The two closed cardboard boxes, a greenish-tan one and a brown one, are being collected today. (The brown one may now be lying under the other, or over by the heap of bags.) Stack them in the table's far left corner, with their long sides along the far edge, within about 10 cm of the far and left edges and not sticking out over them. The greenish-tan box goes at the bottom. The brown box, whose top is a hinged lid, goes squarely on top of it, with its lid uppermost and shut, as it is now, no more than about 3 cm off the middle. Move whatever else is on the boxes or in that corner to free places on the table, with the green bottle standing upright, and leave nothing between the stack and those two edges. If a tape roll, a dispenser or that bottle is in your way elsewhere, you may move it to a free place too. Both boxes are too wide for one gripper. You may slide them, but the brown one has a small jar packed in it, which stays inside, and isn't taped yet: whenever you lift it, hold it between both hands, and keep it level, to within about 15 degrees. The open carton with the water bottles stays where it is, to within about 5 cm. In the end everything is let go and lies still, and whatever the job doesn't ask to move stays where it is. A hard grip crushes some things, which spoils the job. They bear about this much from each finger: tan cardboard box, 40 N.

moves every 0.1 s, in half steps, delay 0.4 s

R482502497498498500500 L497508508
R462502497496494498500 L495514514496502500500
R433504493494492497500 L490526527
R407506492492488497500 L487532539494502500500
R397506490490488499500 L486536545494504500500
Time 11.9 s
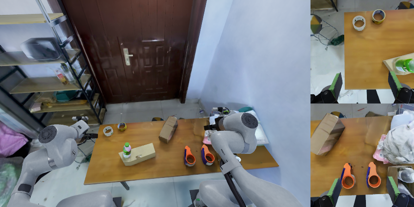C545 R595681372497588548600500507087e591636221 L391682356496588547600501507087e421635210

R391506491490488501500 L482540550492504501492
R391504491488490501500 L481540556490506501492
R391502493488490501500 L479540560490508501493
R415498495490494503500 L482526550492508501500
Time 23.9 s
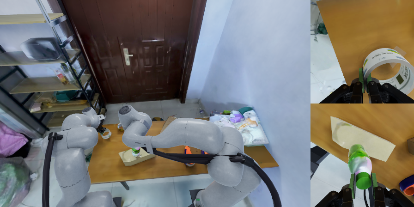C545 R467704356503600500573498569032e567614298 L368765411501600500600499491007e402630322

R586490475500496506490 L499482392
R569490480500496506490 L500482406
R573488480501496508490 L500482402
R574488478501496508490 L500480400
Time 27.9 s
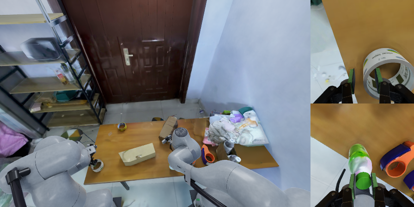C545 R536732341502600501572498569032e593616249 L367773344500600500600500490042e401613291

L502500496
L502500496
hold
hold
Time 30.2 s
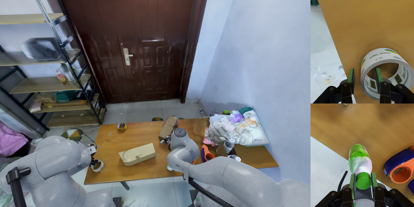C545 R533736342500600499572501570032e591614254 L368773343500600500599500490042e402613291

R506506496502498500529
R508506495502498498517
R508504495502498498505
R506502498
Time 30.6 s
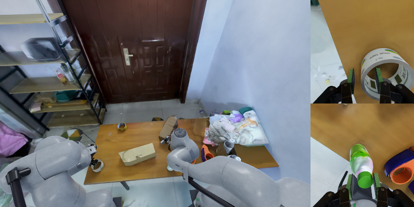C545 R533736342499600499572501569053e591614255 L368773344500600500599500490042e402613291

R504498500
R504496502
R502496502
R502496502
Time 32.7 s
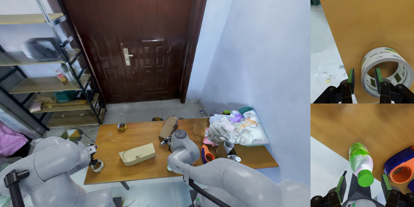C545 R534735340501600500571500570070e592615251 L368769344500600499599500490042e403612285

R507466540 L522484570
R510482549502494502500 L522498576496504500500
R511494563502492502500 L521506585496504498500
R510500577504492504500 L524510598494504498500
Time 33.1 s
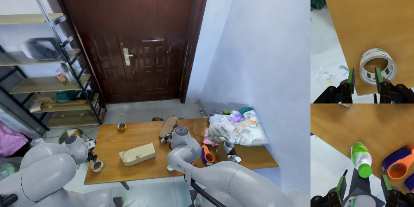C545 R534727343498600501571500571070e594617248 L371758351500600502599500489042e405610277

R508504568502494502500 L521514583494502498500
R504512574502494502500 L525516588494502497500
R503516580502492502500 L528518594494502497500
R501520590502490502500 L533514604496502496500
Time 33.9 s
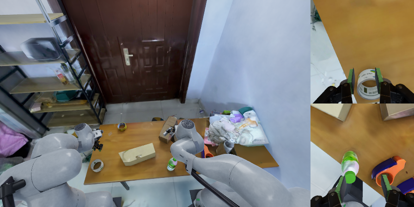C545 R536724356491599507566501575070e592615252 L378753371498600502599502484042e407611286

R504526576500494500500 L531518588496502494500
R504530578500492500500 L534520592496502494500
R505534582500492502500 L536522593496502494500
R505536590502490502500 L541520603496502494500
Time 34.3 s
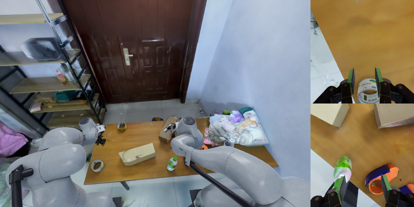C545 R537725364488599508563501578070e590612260 L381752382498600502598502482042e407613292

R504534576500494500500 L535522587496502494500
R504540576500494500508 L540524591496502494500
R502542578502494502508 L540526595496502494500
R505546586502492504508 L545524605496502494500
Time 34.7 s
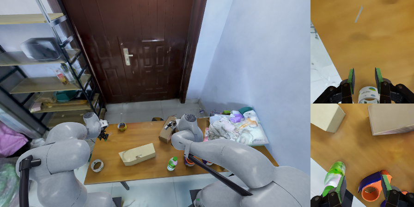C545 R538727372485598510560501580070e588611268 L384750392498600502598503480042e408615299

R504542572500494502500 L539526587496502494500
R502546572500494504505 L542528591495502492500
R500548576500496506505 L544528595495502492500
R499550582500494506500 L547526605495502492500
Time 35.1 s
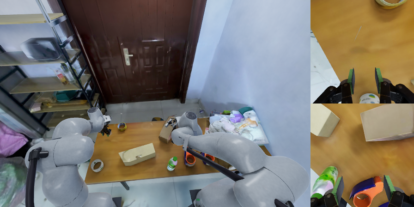C545 R539730380483598512557500582078e586610276 L387749403497600502598504478042e409618305

R498546568498496506500 L541528587495502492500
R498552568498496504500 L544530591495502492500
R498558568500496506500 L546532595495504492500
R498560570500496506500 L548532600495504492500
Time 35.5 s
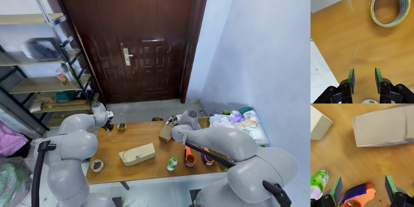C545 R540733388481597513553499585083e585609284 L391747414497600502597504477042e410622312

R499556560 L545532587495502492500
R500560550 L543548579495502492500
R499560542 L538558567495502492500
R499560536500502502500 L535564559495502490500
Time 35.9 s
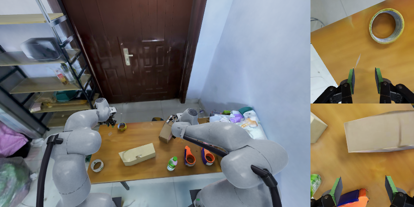C545 R540737395478596514550499586083e583610292 L394746425496600502597504475042e410626318

R501558532 L535564553495502490500
R500552528 L532558544495500490500
R500546524 L531556534495500490500
R498542522 L528556524495500490500
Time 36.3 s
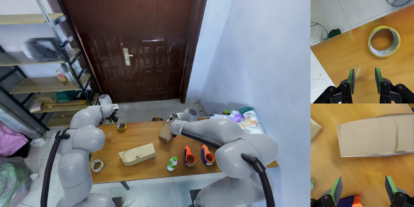C545 R540742399476596514549500587083e581611299 L397747434496600502596505473042e411631325

R498540520 L528556518495500490500
R498540520 L527558516495500490500
R497542518 L527560516495498490500
R497542518 L527558516497498490500
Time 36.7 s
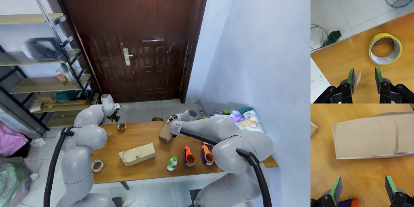C545 R541745400476596514549499587083e580612302 L398750437496600502596505473042e411635328

R497538518 L525554516497498490500
R495534518 L525548516497500490500
R495532518 L525542516499500490500
R495530516 L525540516499500490500
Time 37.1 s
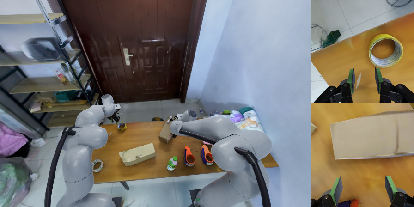C545 R541746401476596514549499587083e580612303 L398752437496600501596504473042e411636329

R495530516 L525540516499500490500
R495530514 L525540516499500490500
R497524510 L521540514497500492500
R496516504 L513532511
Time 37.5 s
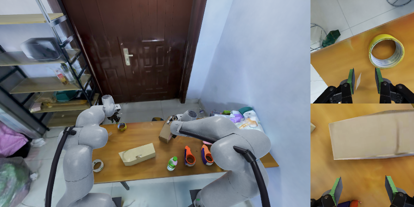C545 R541747401476596515550499587083e579613305 L398753437496600501596504473042e411637330

R498506500 L505520508
R498498498 L498506504
R500492496 L496496500
R502492496 L496490496
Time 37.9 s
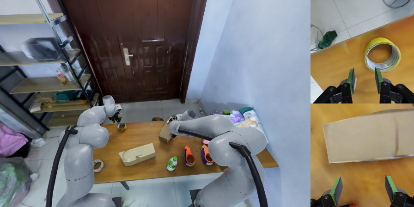C545 R541751403476596514550500586083e578614309 L401758439499600500597501474042e411639332

R503492494 L498490494
R503492494 L501492492
R503492494 L503494490
R503492494 L503494490
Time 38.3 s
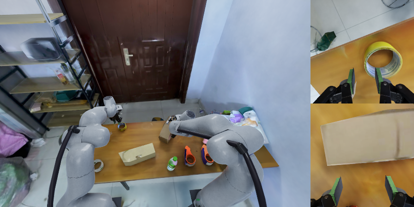C545 R540752403476596514550500586083e578615310 L401759440500600500596500473042e411641334

R503494494 L501494490
R503496494 L501496490
R503500492 L501498490
R503500492 L499500490
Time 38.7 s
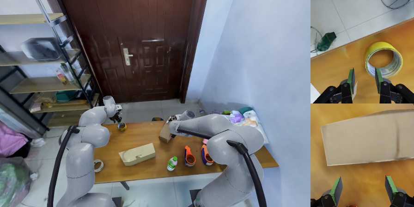C545 R540751404476596514550500586083e578615310 L401759441500600500596500473042e411641333

R502502494 L500502494
hold
hold
hold
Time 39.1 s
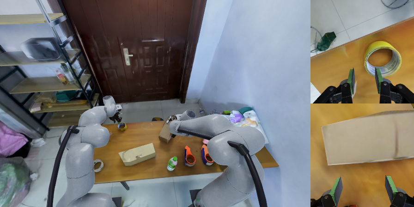C545 R540751403476596514550500586083e578614309 L401758440500600500596500473042e411641333

hold
R498514504 L500516506
R495528508 L503532508
R495544508 L503550508
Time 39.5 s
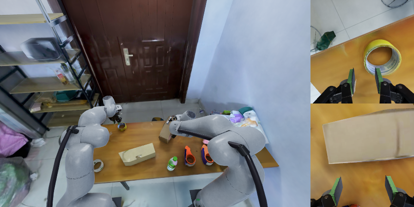C545 R540751403476596514550500586083e578614309 L401758439500600499596500473042e411640333

R495556510 L501560512
R495564512 L499564516
R495562512 L499560518
R493550515 L500546520
R491542517 L500538520
R492534519 L500530522
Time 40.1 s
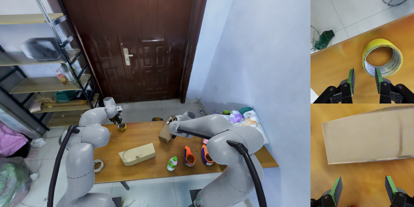C545 R541754402476596513550501586083e577615311 L402764438500600498596499473042e411642334

R492532519 L498530522
R492532519 L498532522
R492534521 L498534522
R492534521 L500532522
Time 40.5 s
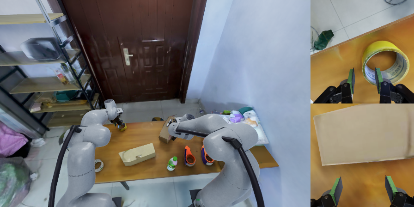C545 R541759401476596513550501586083e576617314 L402768437500600497596499473042e411644336

R492528521 L500528522
R494524523 L500522522
R494520523 L500518522
R494518523 L498514524
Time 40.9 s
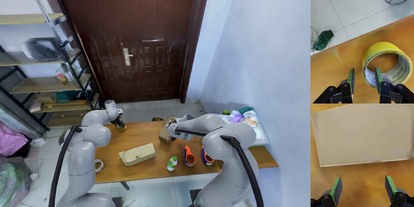C545 R541762401476596513550500586083e575618316 L402771437500600497596499473042e411645336

R494518521 L498514524
R495516518 L498514524
R497514512 L500514520504500500460
R499508508 L499512516504500500460
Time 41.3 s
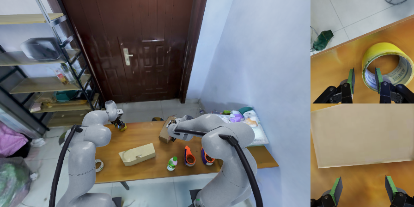C545 R540762402476596514550500587083e575618317 L402772437500600498596500473042e411646337

L501508510502500500460
R498496498 L500502504500500500474
R500494496 L500496500500500500488
R500494496 L500496498500500500495
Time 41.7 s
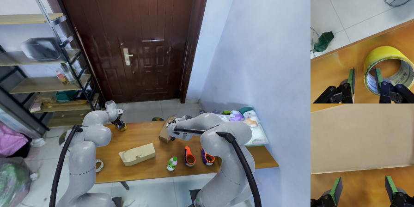C545 R540765404476596514550500586083e575620320 L401774440500600500596500473019e411647338

R502494496 L502496496500500500495
R502494496 L502496496500500500495
R502494496 L502496496
R502494496 L500496496
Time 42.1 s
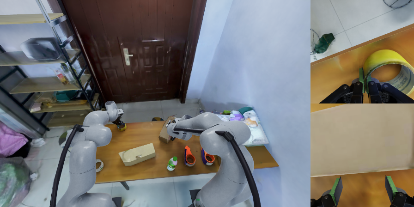C545 R539765404476596514550500586083e575620321 L401774441500600500596500473006e411648338

R502494496 L500496496
R502494496 L500496496
R502494494 L500496496
R502496494 L500496496
R501498492 L500496496
R501500492 L500496496
R502502494 L500498496
L500498494
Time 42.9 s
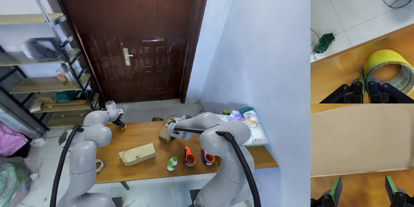C545 R539764405476596514550500586083e575620320 L401774441500600500596500473006e411648338

L500500494
L500500496
hold
hold
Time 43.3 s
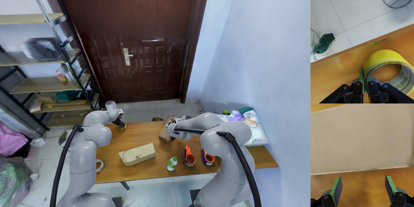C545 R540764404476596514550500586083e575620320 L401774441500600500596500473006e411648338

hold
hold
R492500505 L500484500
R485500507 L500466498
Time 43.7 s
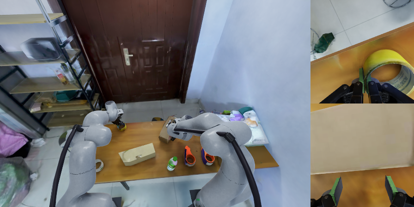C545 R540764404476596514550500587083e575620320 L401773440500600500596500473006e411647337

R477500510500504500500 L490446479
R471500514500508500500 L480432457
R477500516500508500500 L480444453
R476502520500514498500 L468462434
R476504522500518498500 L463480419
R472506524500522498500 L456494407
R478508524502516496500 L466500429
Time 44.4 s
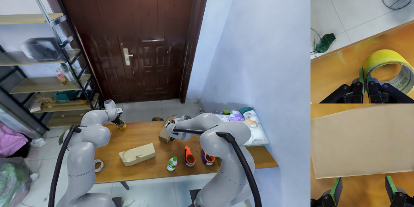C545 R536764403476596514551501586083e574620319 L400766438500600502596500474006e410642334

R476510526502518496500 L466498429
R474512530502520496500 L464496427
R469514533502524496500 L459494419
R475516532502518496500 L467494437
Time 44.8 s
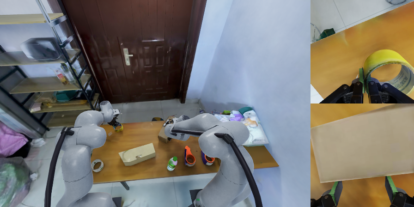C545 R533763403476596515558502581083e572620319 L395764427500600500597500474006e409635328

R473518534502518496500 L464492433
R473520538502520494500 L464490431
R471520541502524494500 L459492421
R475520538502518494500 L467492439
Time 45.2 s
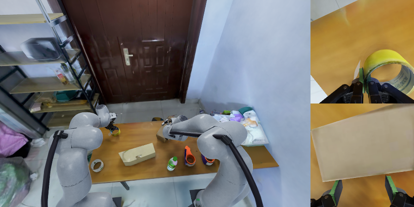C545 R529762404477596517566502575083e570620318 L390765417500600500597500474006e407630323

R473520540502518496500 L465490435
R473520542502520496500 L464490433
R474520544502522494500 L458490425
R479520540503518494500 L467490443
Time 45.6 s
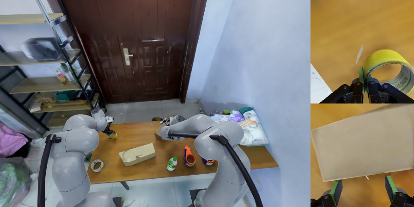C545 R525762406479596519573502568083e567621318 L384765406500600500597500474006e406626317

R477522542503518494500 L465488439
R475522542502520494500 L463488435
R474520548502524494500 L458490425
R480520544502518494500 L465490443
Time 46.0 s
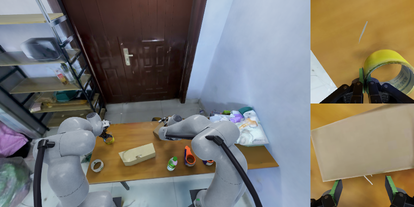C545 R521762408481596520579503561083e564622319 L379765396500600499597500474006e404622312

R478520544502518494500 L465492441
R480522546502520494500 L465492443
R480520546501522492500 L463496441
R483520542501516492500 L468494454
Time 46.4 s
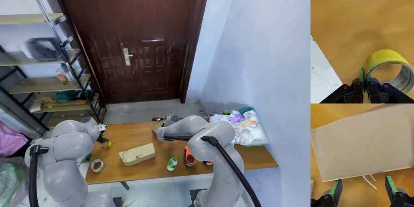C545 R517762411483596522585503553083e560624319 L374765385500600499597499474006e403619307

R484520544501516492500 L475506468
R486520543501518492500 L483514483
R488520545501518492500 L485520491
R489520543501516492500 L488522497
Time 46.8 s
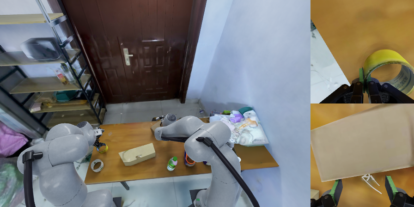C545 R514762413485596524590503545083e556625319 L370766376501600499597499474006e402617303

R491520539501512492500 L486522503
R495520537501508492500 L487524509
R499520534503508492500 L487526513
R501520532503508492500 L487528515
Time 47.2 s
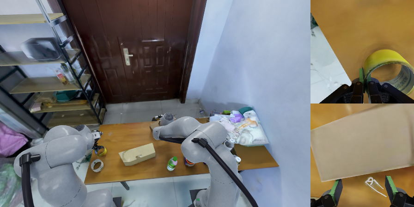C545 R510762416487596525593504536083e553627319 L368768371500600500597500474006e402617302

R501520532503508492500 L489530515
R500520530501506492500 L489528517
R502518530501504492500 L489520517500502500537
R504518528501502490500 L492514519500502500537
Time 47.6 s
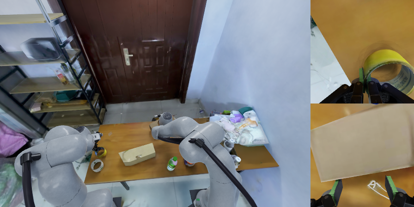C545 R509762418487596525594504533083e551628320 L368770371500600500597500474006e401618303

R506518526503502490500 L492508521500502500537
R506518526503502492500 L490506521500502500525
R504518522503502492500 L490506521500502500513
R501514516 L492508519
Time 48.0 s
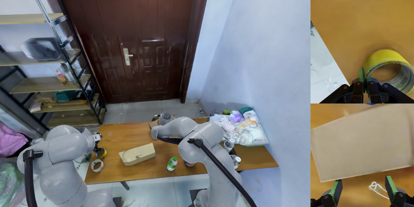C545 R509762418488596525595504531083e550629320 L368773370500600500597500474017e401619305

R501508510 L493508515
L497508508
L498504502
R500494496
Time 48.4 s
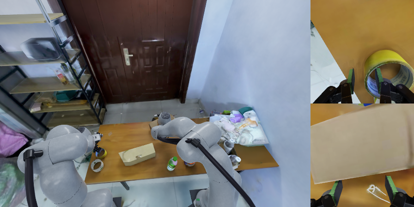C545 R510764421492596526595500530083e549631321 L367773372500600500596500473043e400619306

R502494496 L502496496
R502494496 L502494496
R502494496 L504494496
R502494496 L504494496
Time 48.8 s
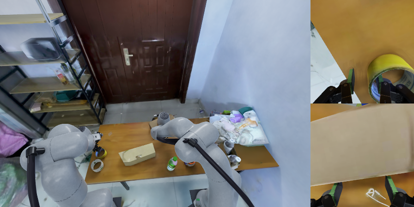C545 R509765422493596526595499530083e547632322 L367774373500600500596500473043e400620307

R502494496 L504494496
R502494496 L504494496
R502494496 L502494498
R502496494 L502494498
R502498494 L502494498
R502500494 L502494498
R503500494 L502496498
R503502494
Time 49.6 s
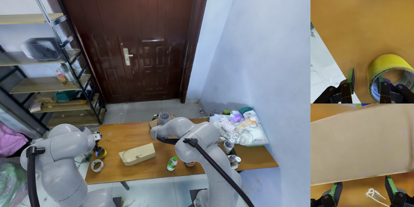C545 R509765422492596527595499530083e548632322 L367774373500600499596500473043e400620308

R502502494
L502502496
L502502496
hold
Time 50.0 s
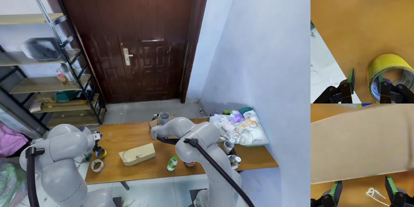C545 R509764422492596527595499530083e548631321 L367773373500600500596500473043e400620307

hold
hold
hold
hold
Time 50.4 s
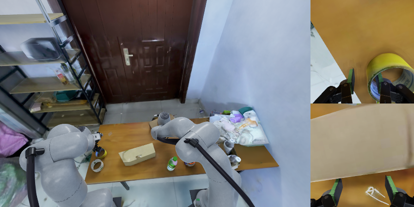C545 R510764421492596526595499530083e548631321 L367774372500600499596499473043e400620307

R501492488 L498492502
R506482475 L498486502
R510454471 L498472502
R512426473500498502500 L500460500
R510430479 L500464496
R510436471498486502500 L503452492500502500500
R509448465498474504500 L505444488
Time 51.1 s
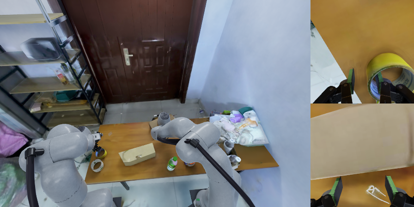C545 R509763419492596526595499531083e550629319 L367772373500600500596500473043e400619305

R509470457500462504500 L520444478502508498500
R506486453500452506500 L532444471503514494500
R506496451501450508491 L547458462505520492500
R504500453503450510491 L561470459507524487500
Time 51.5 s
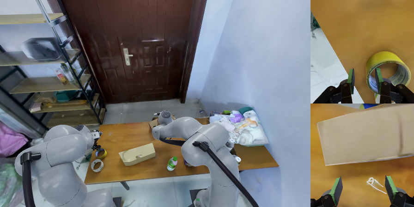C545 R510753417489596527594500535083e555624315 L368766374501600501596499473043e402617300

R505500457503450512488 L569480456509524485500
R501498458503450512500 L573484458509524485500
R501498458503448512492 L571486460509524485500
R501496458505450512495 L571484462509526485500
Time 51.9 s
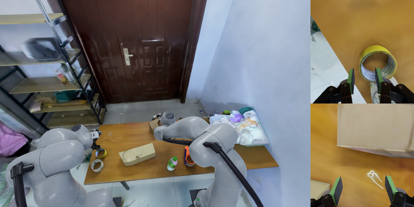C545 R510752409481595524582502557074e561620313 L373759370505600504594496466043e404613292

R501496458505450512491 L571484464511526485500
R498498456503450512495 L573482464511526485500
R498498454503450512491 L573482464511524485495
R496496454501450512495 L573480464511524485495
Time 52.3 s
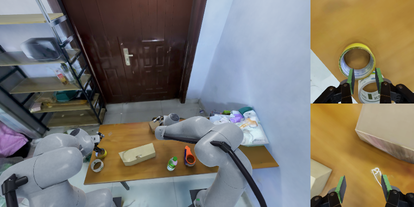C545 R510752403472594519564504577066e566618312 L383758363514599507588491454043e407611284

R494494454501450512491 L571480466511524485495
R494494454501450514500 L569480466511524483500
R492494454503450516492 L569480466511524483500
R492494452503450516500 L569478466513524483500
